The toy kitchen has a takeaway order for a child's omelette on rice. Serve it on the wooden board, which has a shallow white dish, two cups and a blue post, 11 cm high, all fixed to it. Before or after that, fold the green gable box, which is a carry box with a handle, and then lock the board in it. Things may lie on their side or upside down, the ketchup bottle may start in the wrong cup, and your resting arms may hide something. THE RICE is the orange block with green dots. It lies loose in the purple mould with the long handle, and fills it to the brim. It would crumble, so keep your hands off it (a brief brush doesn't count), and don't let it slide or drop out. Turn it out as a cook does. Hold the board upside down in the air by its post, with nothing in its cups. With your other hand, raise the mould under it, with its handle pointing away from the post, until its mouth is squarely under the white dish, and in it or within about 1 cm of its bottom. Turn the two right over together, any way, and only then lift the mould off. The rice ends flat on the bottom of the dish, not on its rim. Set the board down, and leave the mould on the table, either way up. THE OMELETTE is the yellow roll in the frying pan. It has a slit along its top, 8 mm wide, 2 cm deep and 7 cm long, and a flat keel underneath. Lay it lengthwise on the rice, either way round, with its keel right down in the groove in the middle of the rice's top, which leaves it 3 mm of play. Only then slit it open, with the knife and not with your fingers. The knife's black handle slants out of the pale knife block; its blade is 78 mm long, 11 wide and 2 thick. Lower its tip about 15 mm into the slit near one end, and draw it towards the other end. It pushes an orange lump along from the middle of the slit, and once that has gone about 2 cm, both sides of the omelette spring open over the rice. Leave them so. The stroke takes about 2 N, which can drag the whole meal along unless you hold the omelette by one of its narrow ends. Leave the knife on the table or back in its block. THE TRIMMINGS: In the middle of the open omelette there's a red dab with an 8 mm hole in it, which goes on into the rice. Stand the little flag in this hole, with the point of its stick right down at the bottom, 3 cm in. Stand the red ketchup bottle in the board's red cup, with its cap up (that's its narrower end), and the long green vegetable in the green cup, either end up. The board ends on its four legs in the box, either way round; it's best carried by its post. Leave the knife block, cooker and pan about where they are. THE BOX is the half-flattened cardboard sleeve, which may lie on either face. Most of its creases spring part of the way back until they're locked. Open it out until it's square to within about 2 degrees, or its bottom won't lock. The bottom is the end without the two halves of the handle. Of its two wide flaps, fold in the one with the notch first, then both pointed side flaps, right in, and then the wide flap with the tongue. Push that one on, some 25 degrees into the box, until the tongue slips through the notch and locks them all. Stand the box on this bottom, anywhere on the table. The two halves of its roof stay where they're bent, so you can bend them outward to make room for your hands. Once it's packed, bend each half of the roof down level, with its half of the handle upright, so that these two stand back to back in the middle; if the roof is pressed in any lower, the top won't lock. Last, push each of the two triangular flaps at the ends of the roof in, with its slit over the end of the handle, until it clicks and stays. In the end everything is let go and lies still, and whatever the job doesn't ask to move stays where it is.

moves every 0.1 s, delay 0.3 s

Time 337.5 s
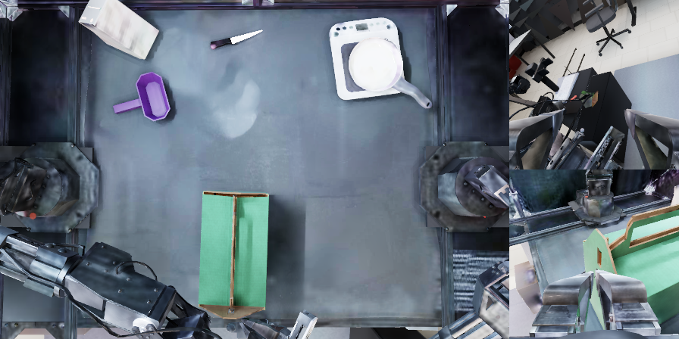C587 R488669189417537541455498411000 L492626169542541419584449519060

L498487499498500498500
L498490500
L498493500
L498494500
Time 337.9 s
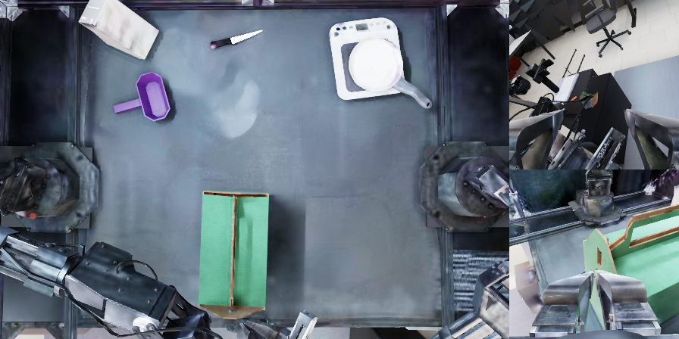C587 R488669189417537541454498411000 L492625169542539418584450519060

L498495500
L498496500
hold
hold
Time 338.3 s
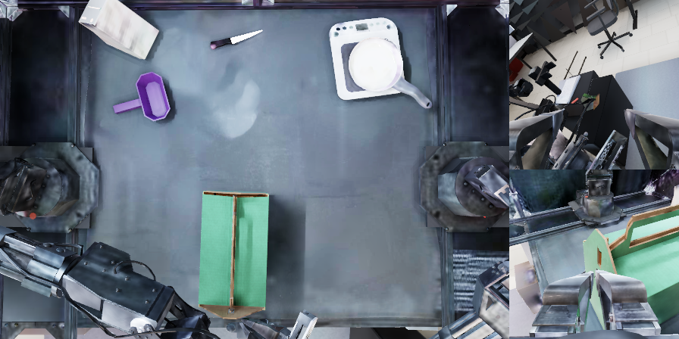C587 R488669189417537541455498411000 L492623169543538418584449520060

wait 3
L497512502506504503500
L494523505513508505500
L495532511519508507500
L498539516521507508500
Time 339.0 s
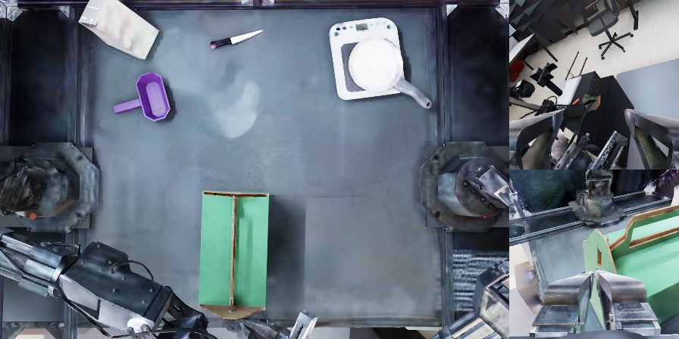C587 R488669189417537541455498411000 L492622170543539418584449519060

L500539522522505508500
L500538526522504509500
L501536530522503510500
L501536533522502510500
